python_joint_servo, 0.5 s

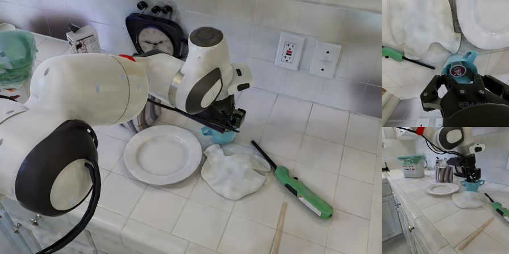R joints -2 42 -4 -80 4 140 -2, 800 -74 52, 28 -3 -96, 9 100 0, 58. Camera 103 -372 801, 61 35 -71, 50 -87 0
arm.servo_j([-0.033, 0.742, -0.076, -1.393, 0.063, 2.438, -0.040])
arm.gripper.move(0.058)

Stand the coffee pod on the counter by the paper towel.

arm.servo_j([-0.032, 0.729, -0.076, -1.414, 0.063, 2.443, -0.040])
arm.gripper.move(0.007)
